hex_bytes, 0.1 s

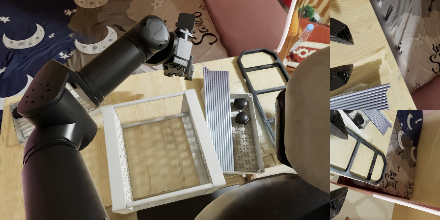R 530 575 406, -46 60 65, 83 4 56, 92. L 49 659 468, 7 93 36, 98 1 -22, 40. Camera 767, 0 89 45, 100 0 0

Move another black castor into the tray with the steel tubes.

8008008008008008000007C774D7EB8078107D3906
